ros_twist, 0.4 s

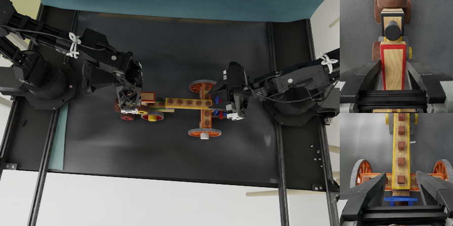R -70 -138 162, -6 74 -67, 100 7 -1, 42. L -76 107 163, -1 1 -100, 100 3 -1, 30. Camera -307 -14 811, 27 1 -96, 7 -100 1

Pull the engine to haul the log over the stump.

right_twist: {linear: {x: 0.000, y: 0.000, z: 0.000}, angular: {x: 0.00, y: 0.00, z: 0.00}}
right_gripper: {position: 0.043}
left_twist: {linear: {x: -0.002, y: 0.059, z: -0.002}, angular: {x: 0.00, y: 0.00, z: 0.00}}
left_gripper: {position: 0.000}
